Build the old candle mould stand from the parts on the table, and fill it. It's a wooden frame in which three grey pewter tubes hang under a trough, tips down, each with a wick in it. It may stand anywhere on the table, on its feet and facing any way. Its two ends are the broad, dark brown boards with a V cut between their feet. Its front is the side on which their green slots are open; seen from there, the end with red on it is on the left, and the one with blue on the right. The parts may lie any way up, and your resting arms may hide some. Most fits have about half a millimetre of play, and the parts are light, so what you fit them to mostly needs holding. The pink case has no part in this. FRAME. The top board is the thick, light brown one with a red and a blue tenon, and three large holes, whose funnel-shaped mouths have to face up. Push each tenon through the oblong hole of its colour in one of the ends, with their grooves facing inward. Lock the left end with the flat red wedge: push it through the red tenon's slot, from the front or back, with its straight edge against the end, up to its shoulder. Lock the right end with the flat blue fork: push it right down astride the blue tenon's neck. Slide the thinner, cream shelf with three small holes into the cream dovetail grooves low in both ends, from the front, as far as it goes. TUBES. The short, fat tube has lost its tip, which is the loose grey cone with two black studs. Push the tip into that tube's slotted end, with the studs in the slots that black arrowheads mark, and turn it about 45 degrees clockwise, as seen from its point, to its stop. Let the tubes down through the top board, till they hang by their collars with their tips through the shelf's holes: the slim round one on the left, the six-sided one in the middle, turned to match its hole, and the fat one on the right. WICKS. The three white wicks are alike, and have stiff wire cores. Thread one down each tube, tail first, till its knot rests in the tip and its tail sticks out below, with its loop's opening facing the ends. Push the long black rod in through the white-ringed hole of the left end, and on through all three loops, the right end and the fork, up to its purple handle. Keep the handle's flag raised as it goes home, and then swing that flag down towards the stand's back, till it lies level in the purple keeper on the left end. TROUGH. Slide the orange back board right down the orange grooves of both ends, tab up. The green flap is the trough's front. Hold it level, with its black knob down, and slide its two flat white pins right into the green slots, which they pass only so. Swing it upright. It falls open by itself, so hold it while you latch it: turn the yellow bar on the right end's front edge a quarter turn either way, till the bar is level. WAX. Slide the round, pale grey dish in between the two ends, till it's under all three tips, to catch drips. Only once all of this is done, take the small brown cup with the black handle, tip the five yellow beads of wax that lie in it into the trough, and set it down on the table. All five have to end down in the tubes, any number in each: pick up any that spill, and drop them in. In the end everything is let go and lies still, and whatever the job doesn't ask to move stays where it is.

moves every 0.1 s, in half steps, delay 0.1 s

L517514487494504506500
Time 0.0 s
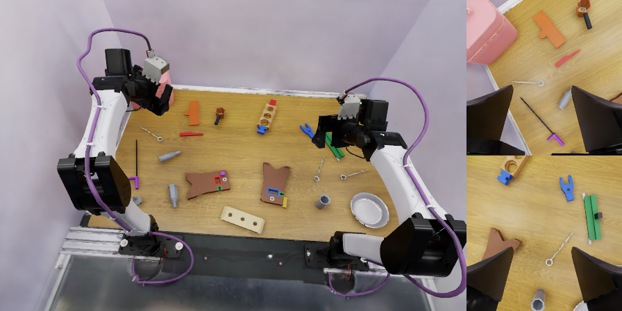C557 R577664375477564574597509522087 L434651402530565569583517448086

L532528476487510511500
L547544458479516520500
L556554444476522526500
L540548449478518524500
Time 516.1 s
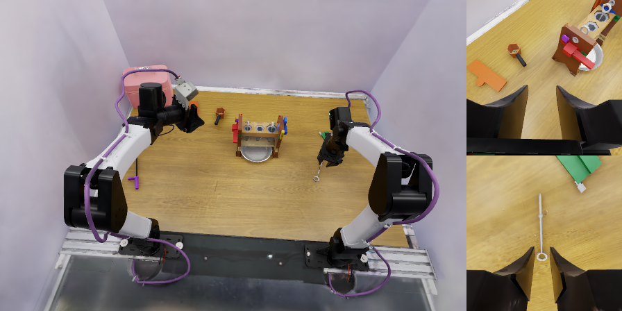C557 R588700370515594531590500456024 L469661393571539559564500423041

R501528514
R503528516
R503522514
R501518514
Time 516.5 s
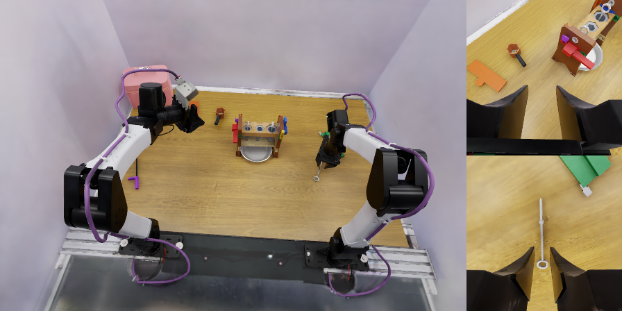C557 R588704371515594530590500456024 L469661393571538559564500423041

R503514512
R503514512
R505516510
R505516508
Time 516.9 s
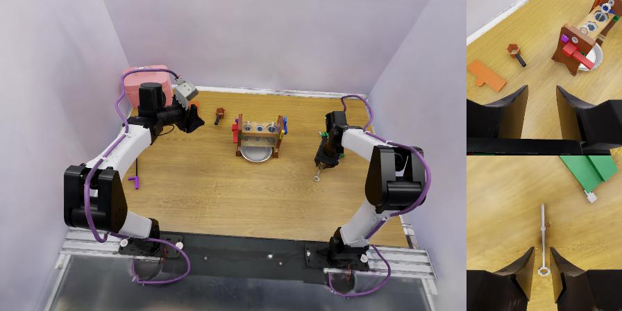C557 R588707373515594531590500456024 L469661393571538559564500423041

R505514508
R504510506
R504506506
R504502504
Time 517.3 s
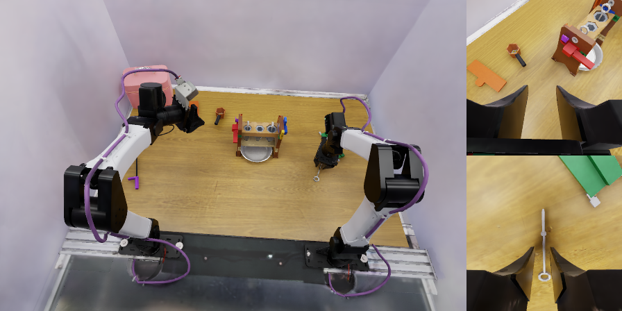C557 R588709373515594531590500456024 L469661393571538559564500423041

hold
hold
hold
hold
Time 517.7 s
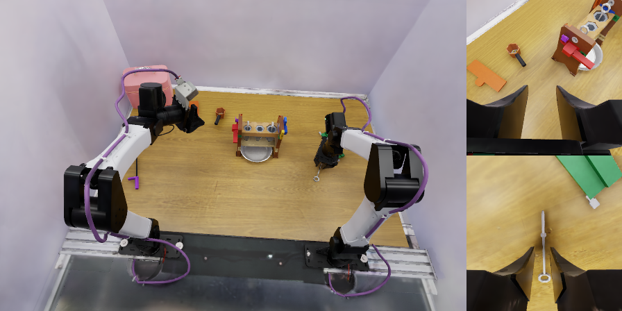C557 R589710374515594531590500456024 L469661393571539559564500423041

R498502500500496500476
R496502500500498502476
R496500500500498502486
hold
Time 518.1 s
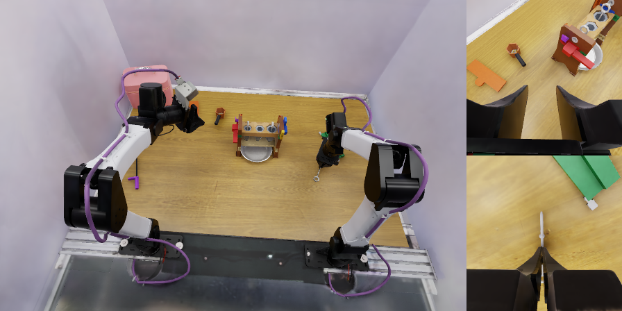C557 R589710374515594531590500456002 L469661393571539559564500423041

hold
hold
hold
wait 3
R500476500 L517504491508502505484
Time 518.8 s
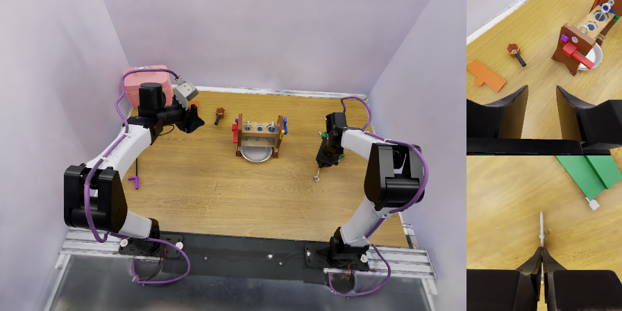C557 R589710374515594531590501457002 L469661393571539559564500423041

R500452498 L535508483515506509484
R480430495498492500498 L554512470525508514489
R462410495498482500498 L565506463537510517500
R456406499500480500498 L554490472541508515500
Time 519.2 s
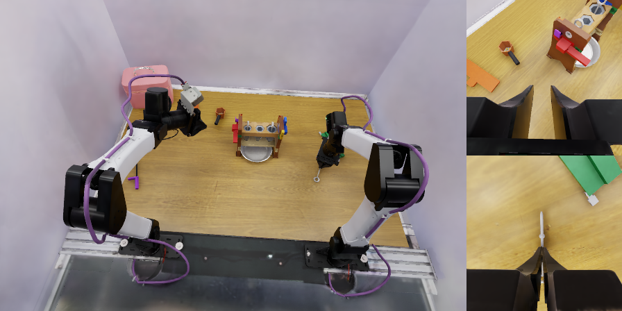C557 R588708373514595529590500457002 L474666389572541556561502421026

R437412493498472500498 L547480481547504515500
R427424483492466499498 L545480485551502514500
R430436479492468499498 L543486483547502513500
R424434478492464499498 L550484476549504512500
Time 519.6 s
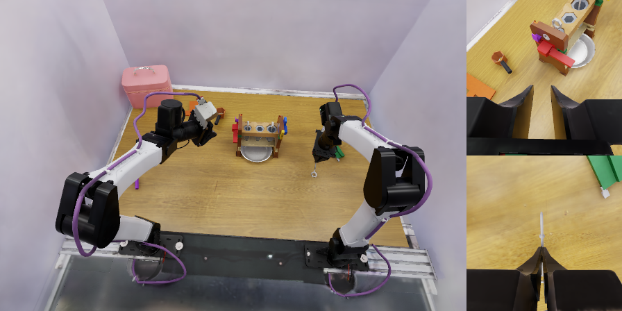C557 R579698373510595529595500470002 L483668382573538557555517418026

R426434477490464501498 L549478480551504512500
R432434479492466501498 L545476483549502510500
R428434479492466501498 L549476478551502510500
R426440473488464499498 L547476479553502510500
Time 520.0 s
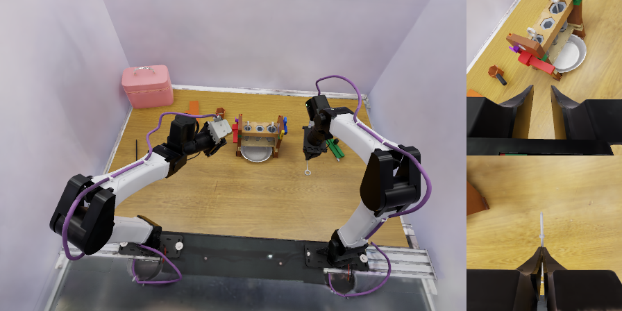C557 R568691372504596527599500487002 L492670376575534557547534418026

R432448473488466499498 L543476481549500508500
R432450475488466499498 L548474474553502508500
R436456471486466497498 L554472472557502508500
R454464475488474497498 L543476481547500507500
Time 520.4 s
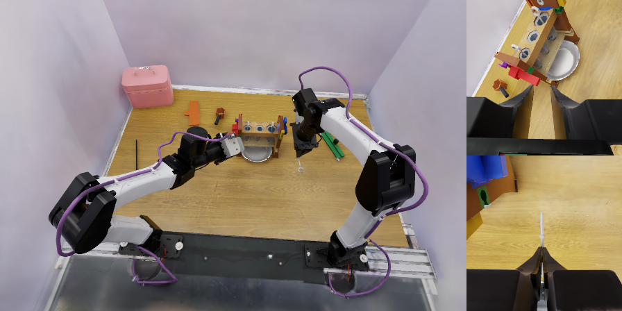C557 R558685371500597525600500502002 L499672371577530557540548422026

R458466477490476497498 L547480479547500507500
R464468475490480499498 L547482479549498508500
R472472480492484499498 L537484483542496505500
R481478483494488498498 L548486470545500507500
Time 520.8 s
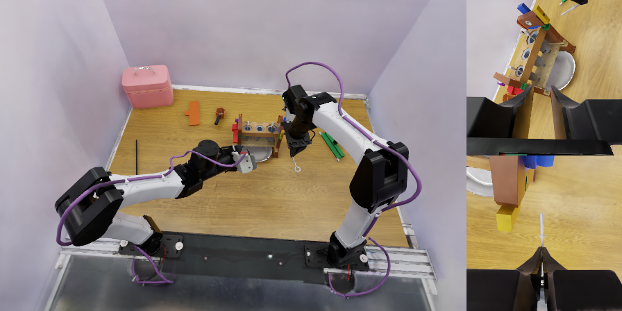C557 R551681369497598520599500515002 L510672364579523557530566431026

R493484486496494498498 L546482473549500506500
R497486490 L537478481542498503500
R496486494 L544482469544500505500
R496486494 L546478469546500505500
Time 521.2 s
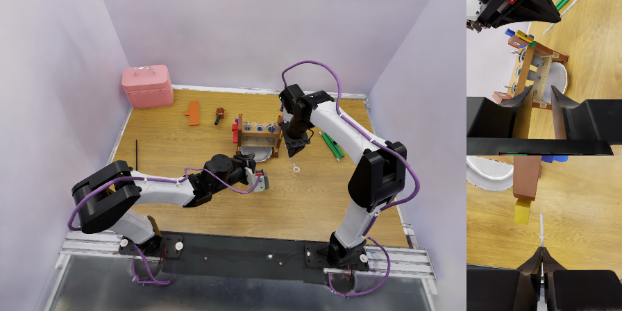C557 R550680368497598519598500517002 L519675358581520555521578441026

R496486496 L538476475540498503500
R498492496 L546480465542502505500
R500496496 L550472466546502503500
L542466475542500499500
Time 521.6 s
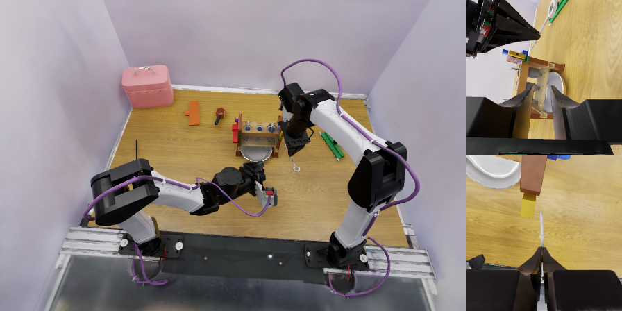C557 R549678367497598518598499518002 L526678352583517553512588453026

L552466468542502499500
L550454472542500495500
L554450472542500493500
L551458480533500492500
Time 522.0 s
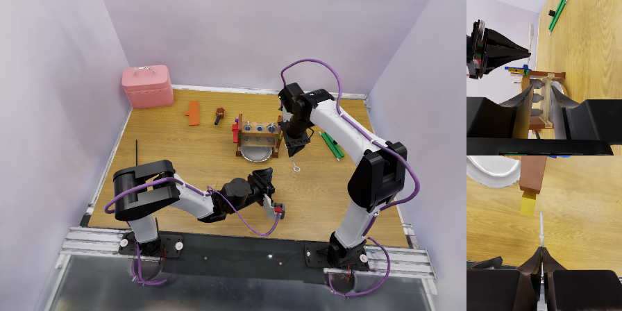C557 R549678367497598518598499519002 L533680346585515551503595468026

L542458497525496490500
L537456507521494488500
L533456508517494489500
L527460506513494489500
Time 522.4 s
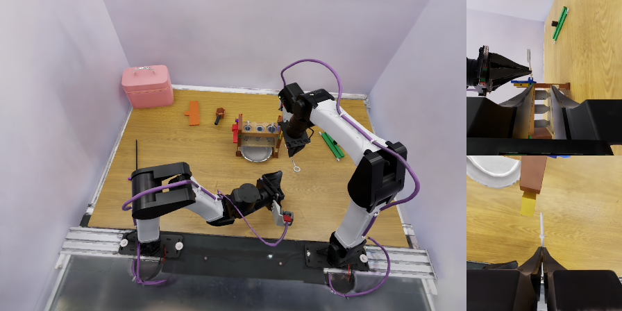C557 R549678367497598518598499519002 L540680345586511550500597477026

L522466502511496489500
L520468501509496489500
L522470500509496489500
L522470500509496489500
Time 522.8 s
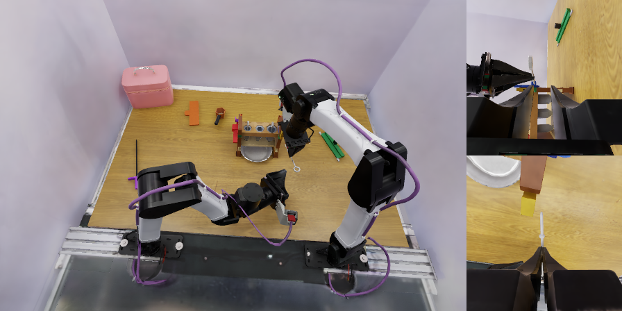C557 R549678367497598518598499519002 L543680345586510550500598480026

L518468499509496489500
L510468497507496489500
L506466496507496489500
L506466496507496487500
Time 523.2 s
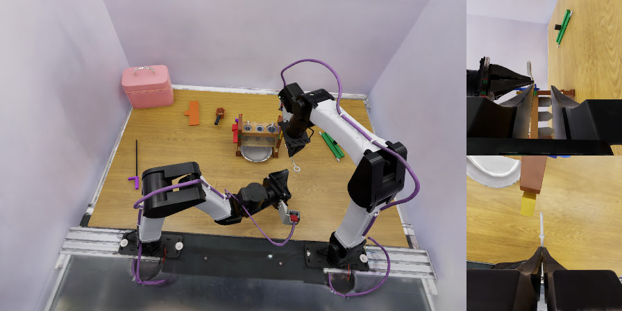C557 R549678367497598518598499519002 L545680346586510550499598481026

L506466496505496488500
L506466496505496488500
L506470498505496490500
L502478500503496492500
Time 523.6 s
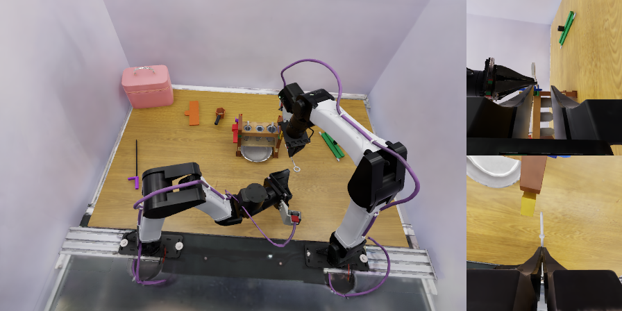C557 R549678367497598518598499519002 L546678345586507551502599483026

L498488502
L498498502
hold
L500504500
